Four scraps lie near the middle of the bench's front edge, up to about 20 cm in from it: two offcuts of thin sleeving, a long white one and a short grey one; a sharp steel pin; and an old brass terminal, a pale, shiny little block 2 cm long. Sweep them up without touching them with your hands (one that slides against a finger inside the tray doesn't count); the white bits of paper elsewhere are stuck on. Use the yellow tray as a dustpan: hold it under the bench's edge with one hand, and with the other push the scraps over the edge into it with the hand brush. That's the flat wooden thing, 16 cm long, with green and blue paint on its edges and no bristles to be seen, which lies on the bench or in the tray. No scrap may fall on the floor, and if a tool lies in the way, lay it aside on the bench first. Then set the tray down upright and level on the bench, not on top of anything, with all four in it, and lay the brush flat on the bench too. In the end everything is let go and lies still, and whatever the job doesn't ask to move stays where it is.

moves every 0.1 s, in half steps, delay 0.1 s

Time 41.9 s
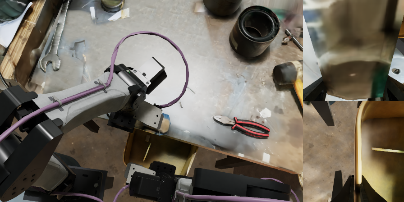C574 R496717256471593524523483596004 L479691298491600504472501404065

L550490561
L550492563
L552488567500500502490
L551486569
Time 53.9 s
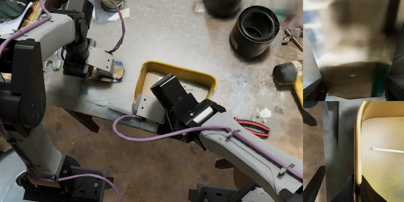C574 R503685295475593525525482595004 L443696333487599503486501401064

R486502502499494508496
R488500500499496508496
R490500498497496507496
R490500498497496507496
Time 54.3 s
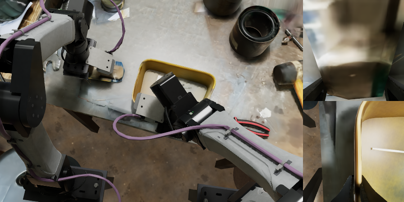C574 R503686296474593526525481595004 L443696333487599502486501401064

R492500497497496507496
R491500495497496505496
R493500495
R495500497
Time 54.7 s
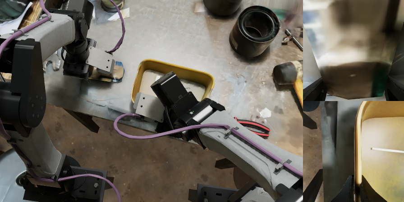C574 R502686296471593525524482595004 L443696333487599502486501401064

hold
hold
hold
R498500498498500502536 L500500500500500500522
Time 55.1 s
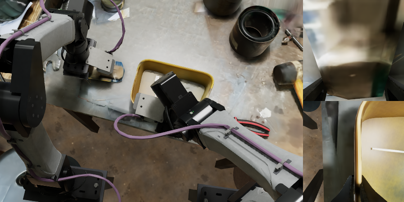C574 R502686296471593525524482595004 L443696333487599502486501401064

R498500498498500502536 L500500500500500500522
R500500498500500500525 L500500500500500500519
R504502497
R504502499
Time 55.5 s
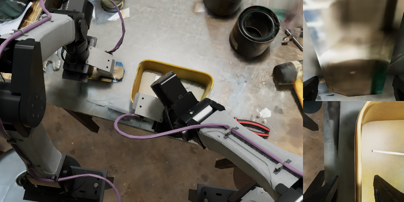C574 R501686296470592524523483596039 L443696333487599502486501401085

R504502499
R509486495 L500484500
R515470490 L500468500
R526438482 L500436500
R531408477 L500410498
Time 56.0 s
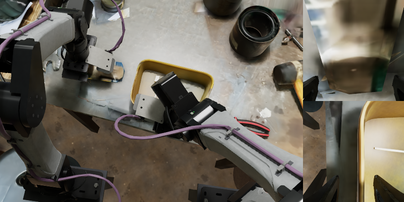C574 R502685294470593523523484596039 L443694333487599502486500401085

R533402479 L499400496
R535416475 L499402492
R531456475495500495500 L498436484
R523484478493500493500 L497466480
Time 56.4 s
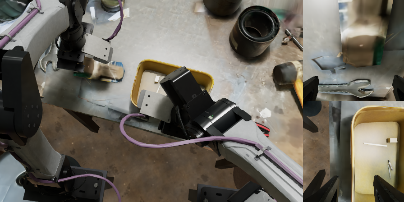C574 R505670293468591527524480595039 L443681336487599504486503401085

R516496485493500495500 L497484480
R509494493 L498488486
R506492497 L499488494
R502490500 L500490498
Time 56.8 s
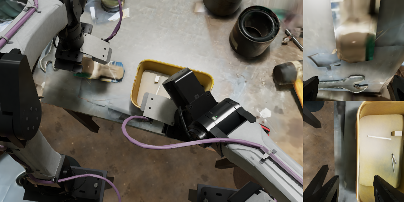C574 R507670291471593524524483596039 L443679333487599501486499401085

R500490502 L500496500
R498492502
R498494500 L500504500
hold
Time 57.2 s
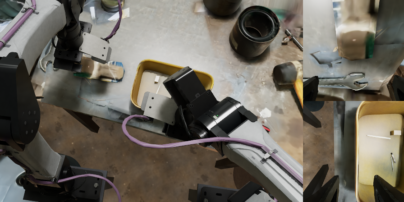C574 R507669291471593524524483596039 L443678333487599503486501401085

hold
hold
hold
hold
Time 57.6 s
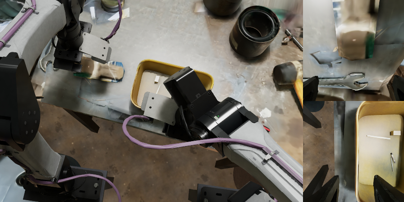C574 R507669291471593524524483596039 L443678333487599503486501401085

hold
hold
hold
hold
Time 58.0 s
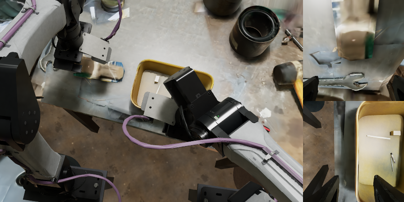C574 R507669291471593524524483596039 L443678333487599502486500401085

hold
hold
hold
hold
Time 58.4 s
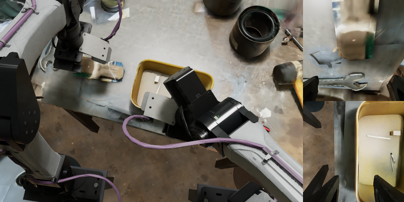C574 R507669291471593524524483596039 L443678333487599502486501401085

hold
hold
hold
hold
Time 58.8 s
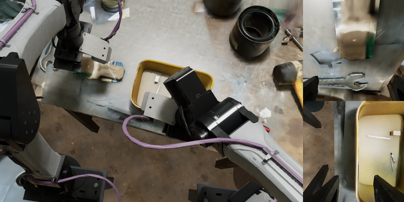C574 R507669291471593524524483596039 L443678333487599503486501401085

done
